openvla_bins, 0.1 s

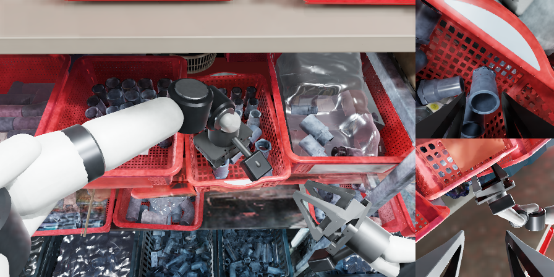R 169 92 503, -70 -58 42, -63 24 -74, 49. L 29 46 631, -1 59 81, -77 51 -38, 42. Camera 600, 1 -58 -81

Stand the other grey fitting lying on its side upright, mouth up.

128 128 128 128 128 128 141 129 128 129 128 128 128 135
